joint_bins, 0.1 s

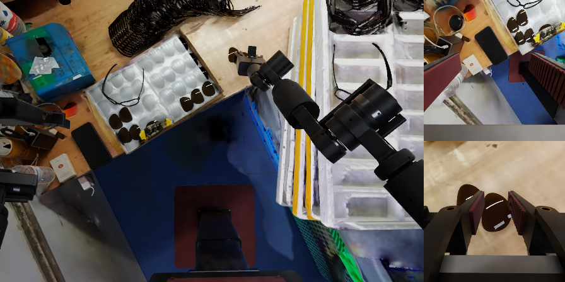R joints -13 101 75 27 2 15 51, 670 -120 28, 55 -1 -83, -9 -100 -4, 34. L joints 50 73 -97 -114 -49 143 -49, 372 453 308, 0 -3 -100, -3 -100 3, 86. Camera 225 29 1141, 11 -1 -99, -2 -100 1

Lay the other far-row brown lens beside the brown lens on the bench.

128 128 127 128 128 128 128 100 128 128 128 128 128 128 128 255
